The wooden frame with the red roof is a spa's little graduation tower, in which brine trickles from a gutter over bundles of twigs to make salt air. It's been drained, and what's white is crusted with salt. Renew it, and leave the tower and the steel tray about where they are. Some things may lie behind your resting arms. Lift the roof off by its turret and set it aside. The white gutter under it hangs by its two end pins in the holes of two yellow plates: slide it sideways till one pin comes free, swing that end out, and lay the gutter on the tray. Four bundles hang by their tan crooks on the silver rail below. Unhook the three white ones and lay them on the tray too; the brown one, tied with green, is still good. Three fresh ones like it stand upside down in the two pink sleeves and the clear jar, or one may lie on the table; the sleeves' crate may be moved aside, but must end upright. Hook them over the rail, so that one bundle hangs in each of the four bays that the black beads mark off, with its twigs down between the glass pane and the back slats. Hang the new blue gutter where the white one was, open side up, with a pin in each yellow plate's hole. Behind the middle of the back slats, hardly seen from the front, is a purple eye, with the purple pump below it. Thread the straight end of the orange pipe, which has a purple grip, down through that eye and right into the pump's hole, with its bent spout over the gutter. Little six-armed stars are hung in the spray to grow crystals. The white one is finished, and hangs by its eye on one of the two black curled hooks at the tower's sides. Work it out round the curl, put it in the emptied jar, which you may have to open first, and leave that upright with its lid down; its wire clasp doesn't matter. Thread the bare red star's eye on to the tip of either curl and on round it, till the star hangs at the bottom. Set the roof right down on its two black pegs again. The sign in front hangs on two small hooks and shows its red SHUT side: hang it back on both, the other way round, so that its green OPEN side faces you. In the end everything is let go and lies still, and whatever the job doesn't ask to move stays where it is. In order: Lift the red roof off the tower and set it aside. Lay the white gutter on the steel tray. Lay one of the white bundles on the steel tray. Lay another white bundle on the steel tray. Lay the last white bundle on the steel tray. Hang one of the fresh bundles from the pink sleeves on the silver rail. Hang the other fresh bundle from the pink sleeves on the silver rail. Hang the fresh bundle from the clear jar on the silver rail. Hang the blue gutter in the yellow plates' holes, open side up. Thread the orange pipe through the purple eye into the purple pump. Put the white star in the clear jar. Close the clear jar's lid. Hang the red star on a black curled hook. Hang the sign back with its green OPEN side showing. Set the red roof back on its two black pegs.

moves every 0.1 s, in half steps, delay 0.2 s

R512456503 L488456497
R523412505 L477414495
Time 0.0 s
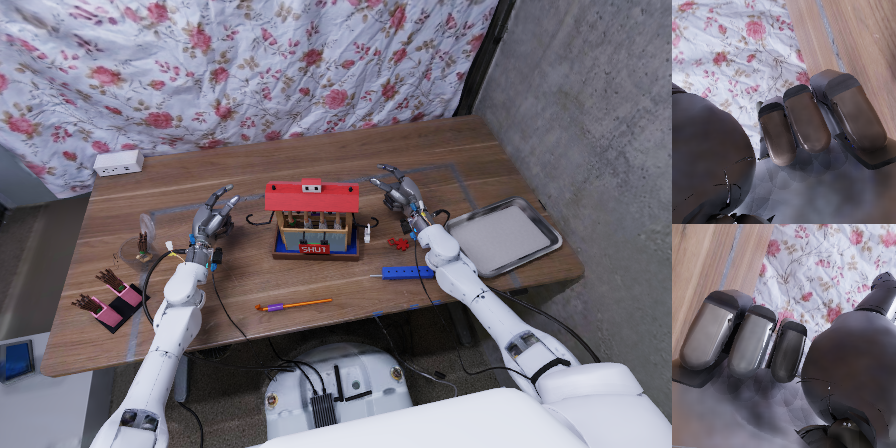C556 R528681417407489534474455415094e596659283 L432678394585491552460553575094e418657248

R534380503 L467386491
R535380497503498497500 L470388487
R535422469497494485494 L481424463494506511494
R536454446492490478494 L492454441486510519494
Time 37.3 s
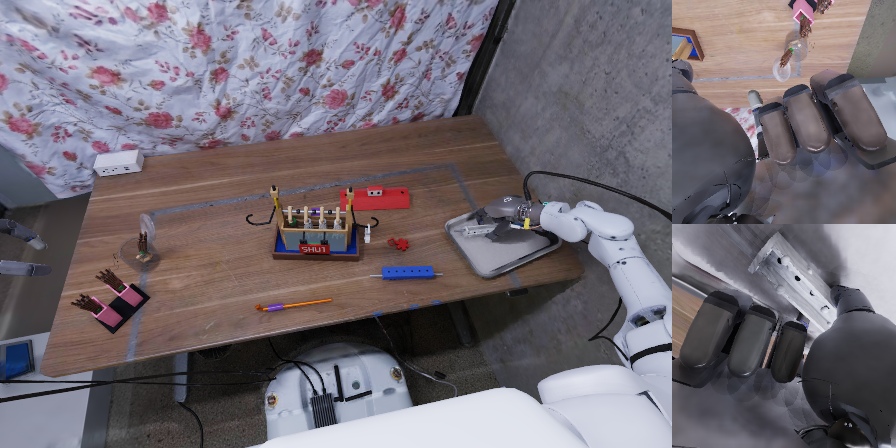C556 R615715395501600500513500401027e626631285 L386613309537593499433527569060e395598191

hold
R498498502502498500504
hold
hold
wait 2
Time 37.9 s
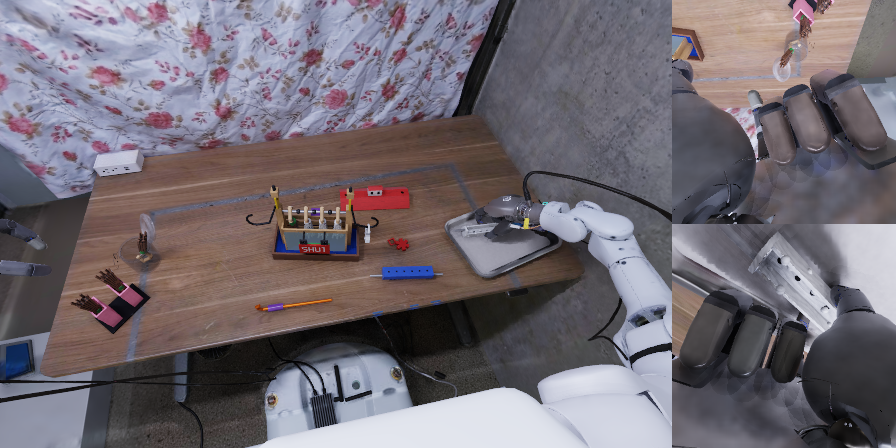C556 R615715395500600501514501401027e626631285 L386613309537593499433527569060e395598191

R500500500500500500514
R500500500500500500513
R500500500500500500506
hold
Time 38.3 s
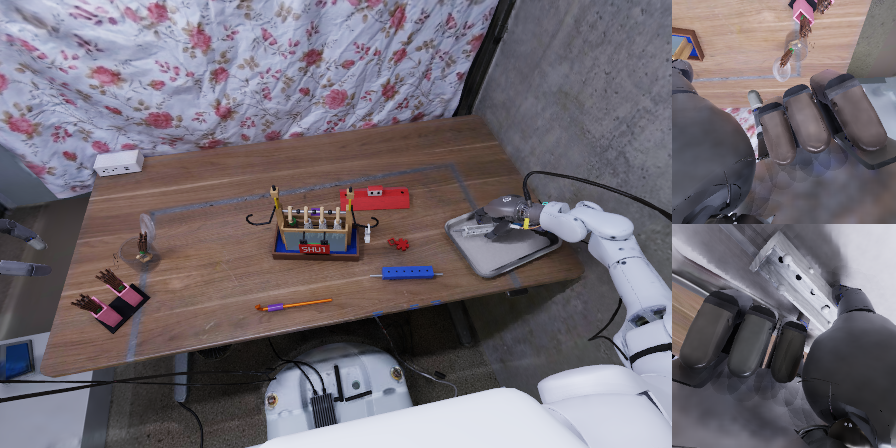C556 R615715395500600501514501401034e626631285 L386613309537593499433527569060e395598191

hold
hold
R500490500500500500514
R500480500500500500514
R495448493500498498506
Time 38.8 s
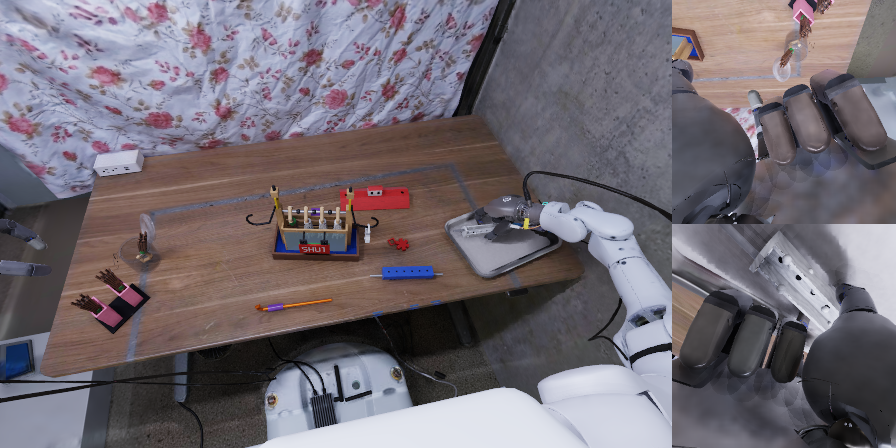C556 R615714395500600500514500401041e627630285 L386613309537593499433527569060e395598191

R488420487500496498500
R469438471501488496500
R456470456501484494500
R447492443499482496500
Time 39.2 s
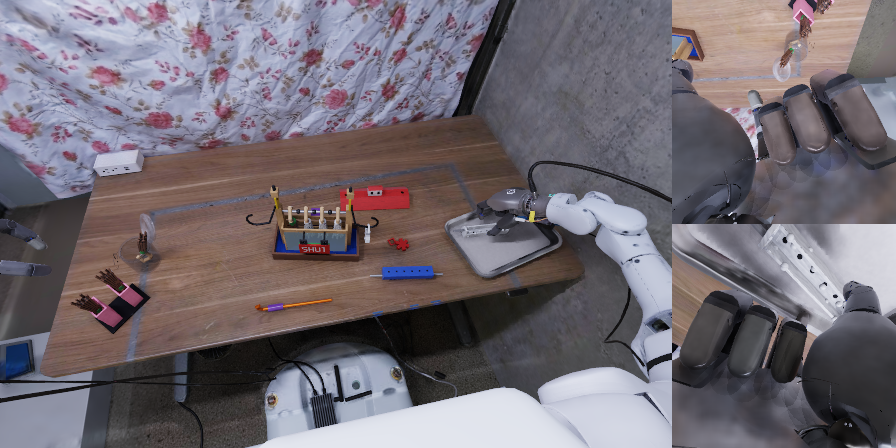C556 R612702393501600501517501401047e630627280 L386613309537593499433527569060e395598191

R467498462498488498500
R466492466499488496496
R456488458501484494500
R441484450501480494500e506508464
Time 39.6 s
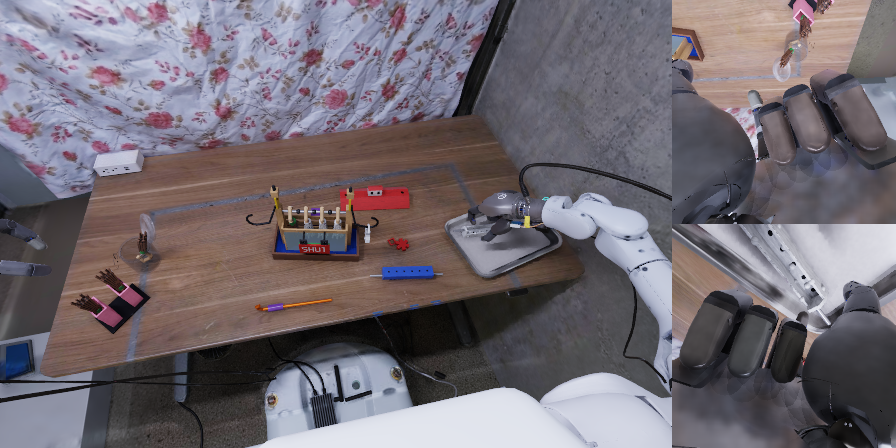C556 R604701385503600501526500404047e633625274 L386613309537593499433527569060e395598191

R464492466501488496500e501514476
R460488469502488498500
R453486463503486497500
R440486454503482497500
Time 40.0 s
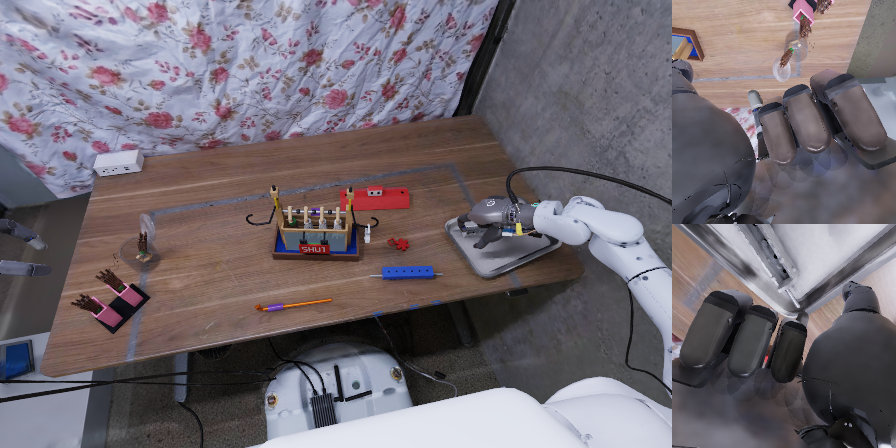C556 R595698378506600503536500407045e634625269 L386613309537593499433527569060e395598191

R462492469502488498500
R459490471503486497494
R450486465503482495494
R435484459505480495500
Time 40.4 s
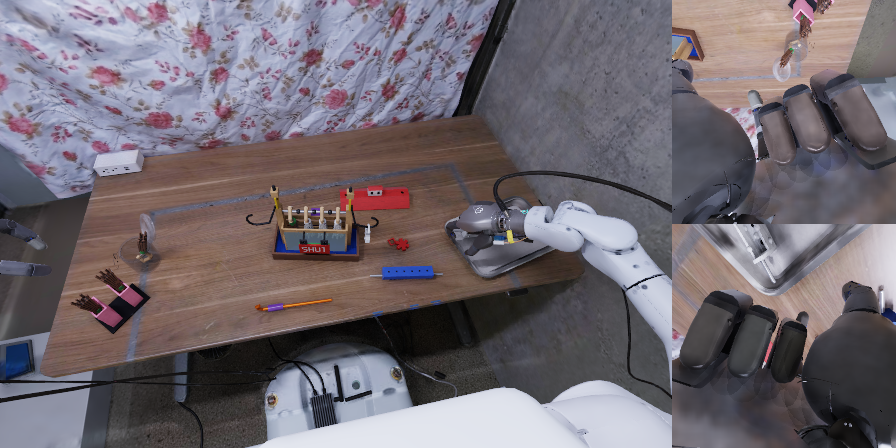C556 R586696371508600505546501411042e635625266 L386613309537593499433527569060e395598191

R459490473503488497500
R456490474503486497500
R447486472505482495500
R431482467508480493500
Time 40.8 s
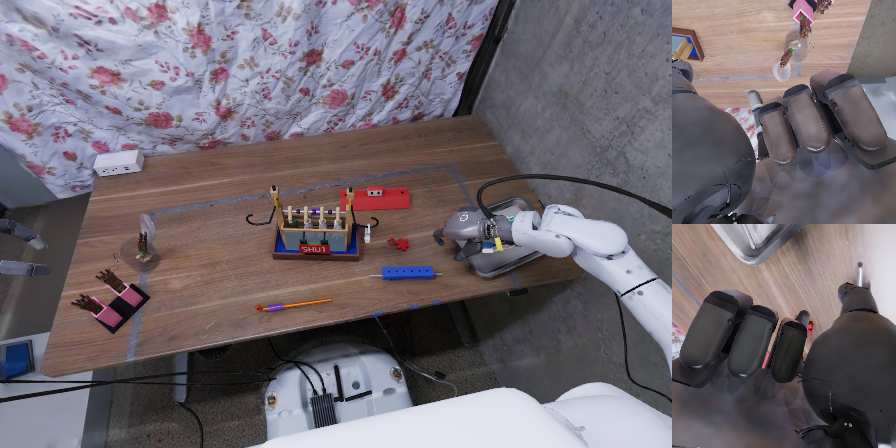C556 R576694365510599509555502417039e635625264 L386613309537593499433527569060e395598191

R456490476505486495500
R453490480505486497494
R443488480507482495494
R426484474510478494500
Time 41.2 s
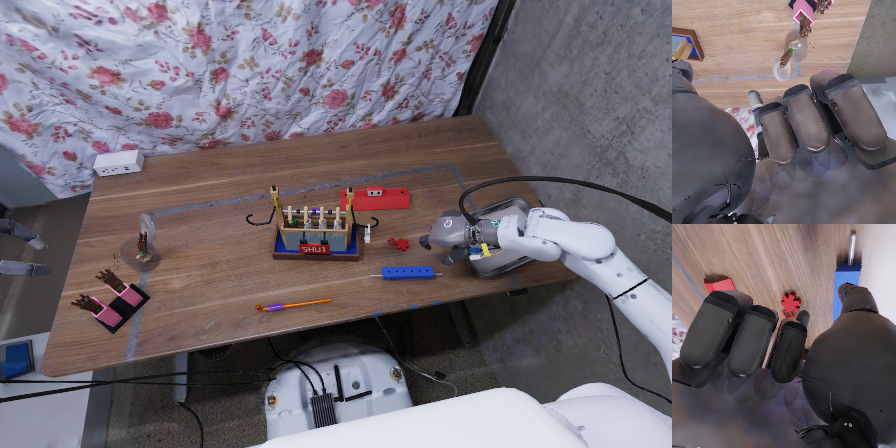C556 R566692360513598514564503423035e635625265 L386613309537593499433527569060e395598191

R450488485505486495500
R449486489505484495500
R440484493510482494500e488514528
R424480490511478494500e485520532
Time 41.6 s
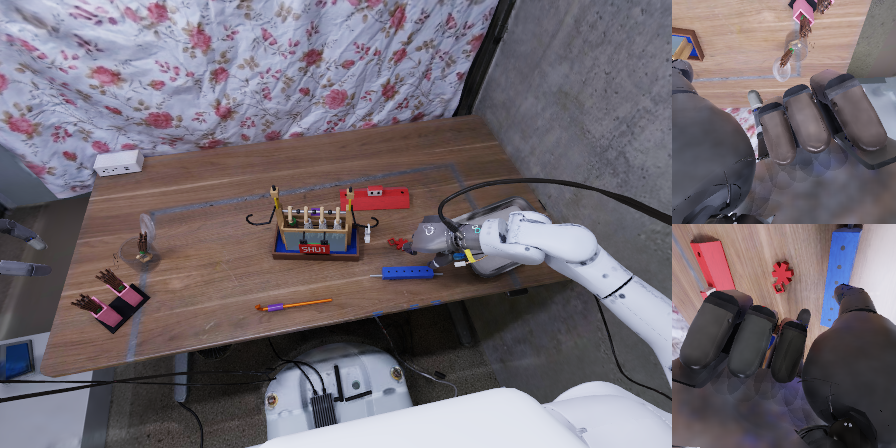C556 R555689357514597520573503432033e635624268 L386613309537593499433527569060e395598191

R444484492509486498500
R445482498509486498494
R436484501510482494494
R424480500511478494500
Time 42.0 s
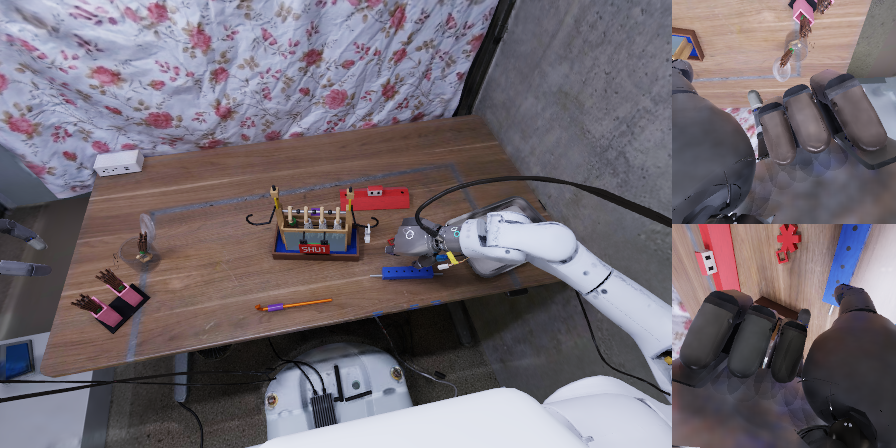C556 R544687355515595528580505441029e632626274 L386613309537593499433527569060e395598191

R448484503509486496500e479522532
R446482505509486496500e474528533
R433482508513482497500
R418476509515478497500
